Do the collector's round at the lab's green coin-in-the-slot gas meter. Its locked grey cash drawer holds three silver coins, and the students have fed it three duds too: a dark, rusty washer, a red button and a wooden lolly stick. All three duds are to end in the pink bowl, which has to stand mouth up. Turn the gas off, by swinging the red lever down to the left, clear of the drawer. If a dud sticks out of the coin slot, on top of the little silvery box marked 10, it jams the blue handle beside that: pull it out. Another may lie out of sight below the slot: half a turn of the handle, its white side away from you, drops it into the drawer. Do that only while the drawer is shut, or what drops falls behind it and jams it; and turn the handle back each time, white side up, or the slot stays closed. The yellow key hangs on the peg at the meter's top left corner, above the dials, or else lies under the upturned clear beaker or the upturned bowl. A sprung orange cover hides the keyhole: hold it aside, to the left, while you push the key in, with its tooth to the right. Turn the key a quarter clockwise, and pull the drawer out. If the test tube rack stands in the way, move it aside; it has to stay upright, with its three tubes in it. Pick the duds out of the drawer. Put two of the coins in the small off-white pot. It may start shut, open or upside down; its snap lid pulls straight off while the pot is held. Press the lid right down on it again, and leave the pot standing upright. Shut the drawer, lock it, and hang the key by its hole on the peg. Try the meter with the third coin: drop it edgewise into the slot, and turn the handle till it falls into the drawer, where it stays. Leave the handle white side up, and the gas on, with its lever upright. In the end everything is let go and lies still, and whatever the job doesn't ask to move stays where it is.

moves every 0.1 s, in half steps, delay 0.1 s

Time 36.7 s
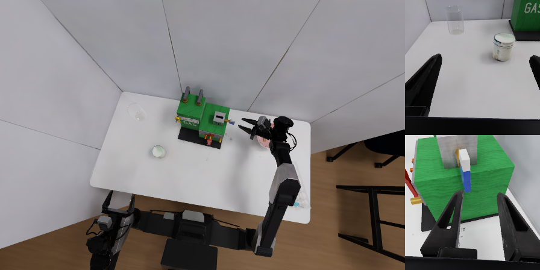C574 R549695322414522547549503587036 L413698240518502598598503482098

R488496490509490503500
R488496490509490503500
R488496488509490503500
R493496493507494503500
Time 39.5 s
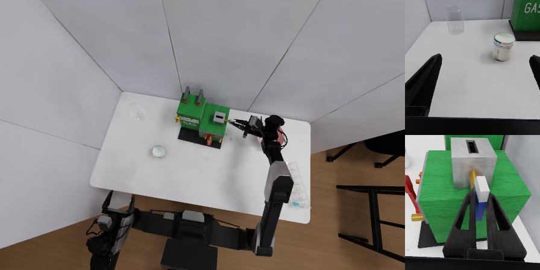C574 R539694323410516541541496591011 L413698240518502598598503482098

R500502498425512533490
R500502498409514540490
R500504498408514540490
R499502496409514540490
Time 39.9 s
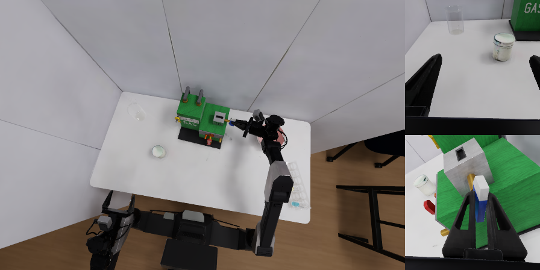C574 R539694323410516541543550575012 L413698240518502598598503482098

R499502496409514540490
R497502496409514540490
R497502496409514540490
R497500496411514540490
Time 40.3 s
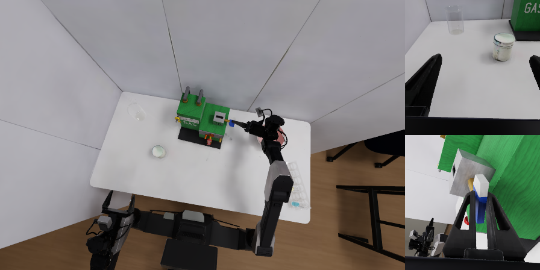C574 R539695323410516541526594520011 L413698240518502598598503482098

R497500496413514539490
R495500497413514539490
R495498497415514537491
R496498499415514537491
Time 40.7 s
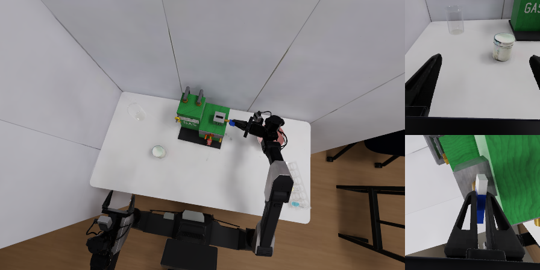C574 R539695323410515541495590456009 L413698240518502598598503482098

R496498499415514537492
R496498499415514537493
R496498499415514537492
R496498499415514539492
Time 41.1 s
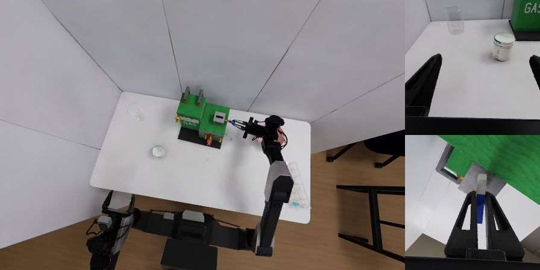C574 R539695323410516541469542415010 L413698240518502598598503482098

R496498499413514539491
R496498499451508521490
R498498500487502504490
hold
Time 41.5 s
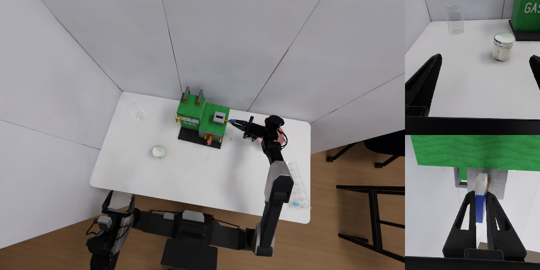C574 R539695323410515541458495409011 L413698240518502598598503482098

hold
hold
hold
hold
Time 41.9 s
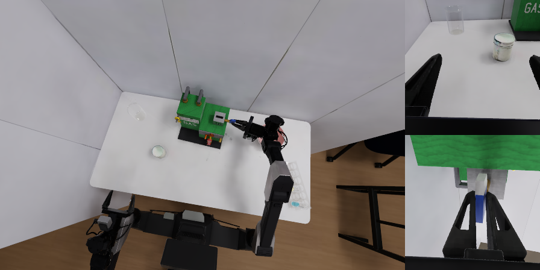C574 R539695323410516540458494409011 L413698240518502598598503482098

hold
hold
hold
R498500498540494483490
R498500498577486466490
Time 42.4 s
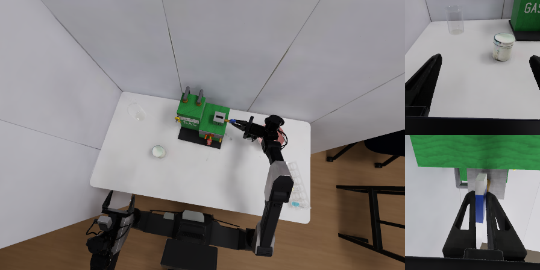C574 R539695323410516541459498409011 L413698240518502598598503482098

R498498500592484460490
R496498501591484460491
R496498499591484460491
R496498499591484460492
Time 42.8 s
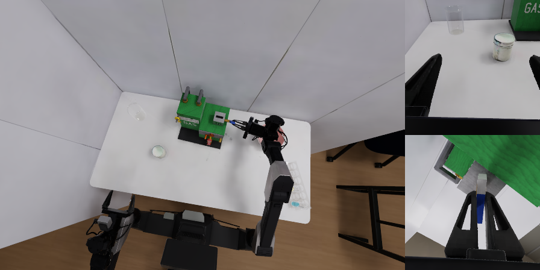C574 R539695323410516541476561424009 L413698240518502598598503482098

R496498499592482460492
R496498499592482460492
R496500499592482460492
R496498499594482459491
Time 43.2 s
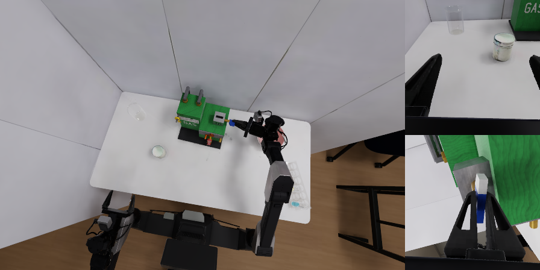C574 R539695323410516541507597477010 L413698240518502598598503482098

R498498498594482459491
R498498498596482459490
R498500498596482457490
R498500498596482457490
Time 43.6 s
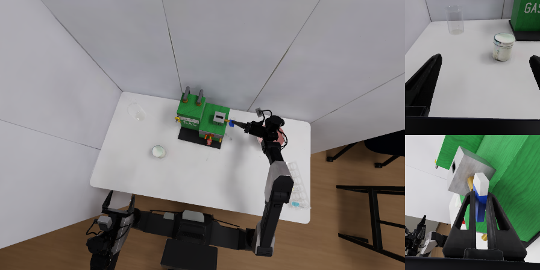C574 R539695323410516541535583544011 L413698240518502598598503482098

R498500498594482457490
R498500500594482457490
R498500500594482459490
R496498499592482460490
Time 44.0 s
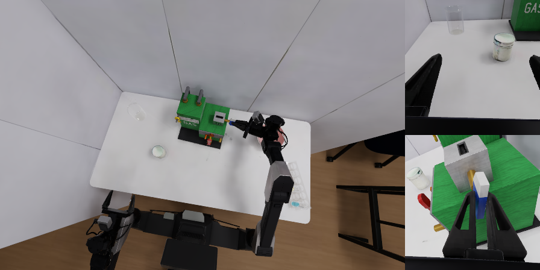C574 R539695323410516541544524587011 L413698240518502598598503482098

R496498501557488476526
R496498501517496493526
R498498502506500499520
R507500505508502499500
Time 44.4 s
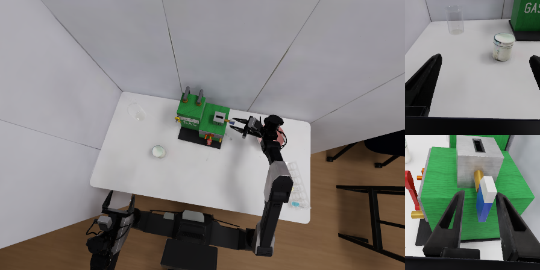C574 R537695322410516539538491592034 L413698240518502598598503482098

R509500505508502497500
R509500505506502497500
R507498505
R505498503
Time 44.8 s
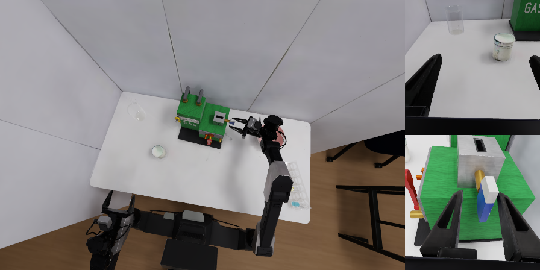C574 R537695322409516539538490592036 L413698240518502598598503482098

R505500503
R504500501
hold
hold
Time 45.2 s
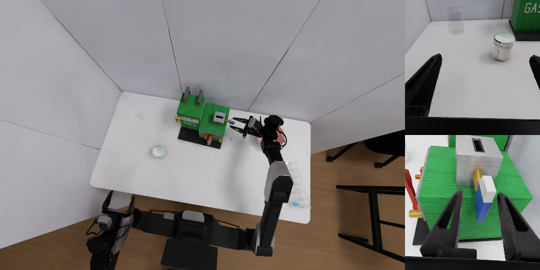C574 R538695322410516540539489592036 L413698240518502598598503482098

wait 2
R513500496
R527498489
R538496483498502500500
R541492479498504500500
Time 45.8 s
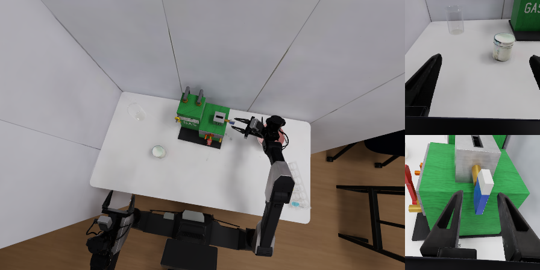C574 R541695322410516541539488591036 L413698240518502598598503482098

R524498465496518499493
R506502454492530499493
R488498441492532499489
R475488439496532499493
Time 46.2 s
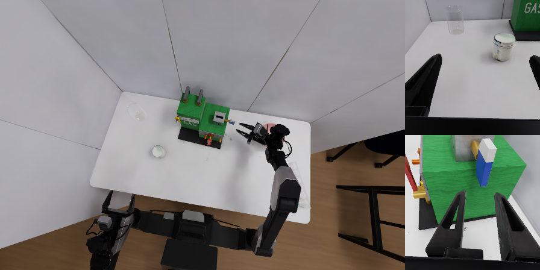C574 R546699316418520554553493584028 L413698240518502598598503482098

R473490440495532497490
R473494438494530499493
R473496440494530499490
R474500442494530499493
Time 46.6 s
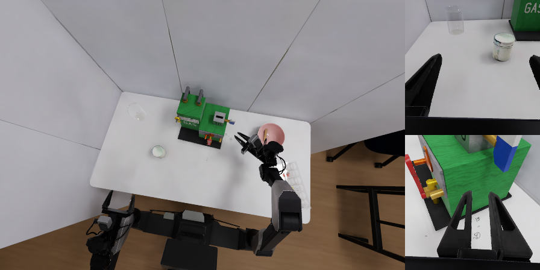C574 R544700307434525571573496568016 L413698240518502598598503482098

R472500442494530499493
R472502442492530499500
R462504454490528500492
R454508467490528500495
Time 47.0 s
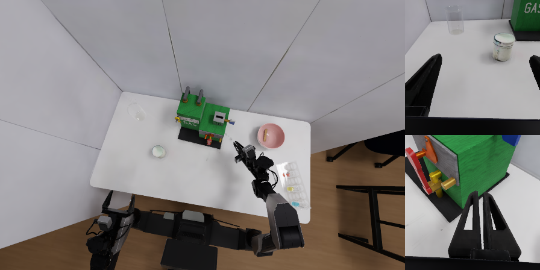C574 R542703298455531584588499548003 L413698240518502598598503482098

R433516487489524498500
R419526500485522496500
R429520502489512498500
R433520501491506497500
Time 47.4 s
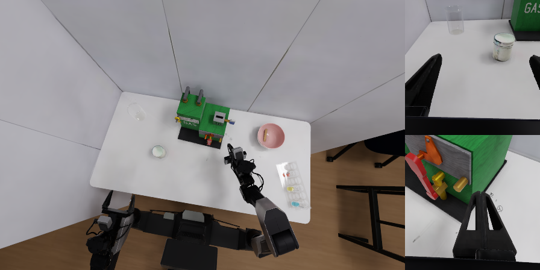C574 R533705296474537589596500528000 L413698240518502598598503482098

R446518503493510497500
R446516503495510497500
R453516500496506499500
R463512506
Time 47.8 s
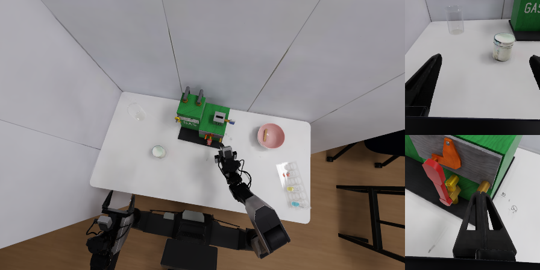C574 R525707298482540590598499520000 L413698240518502598598503482098

R473508511
R480506512
R484506511
R483506509
